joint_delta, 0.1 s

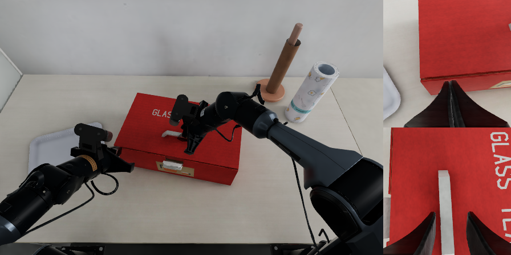R joints 35 104 -81 28 47 -56, 336 14 168, 20 52 -83, 96 -27 6, 31. L joints -23 61 -33 8 23 -13, 274 200 171, 67 -20 -72, -29 -96 0, 0. Camera 0 -1 718, 54 -1 -84, -1 -100 1

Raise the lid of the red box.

R505516499509490488501
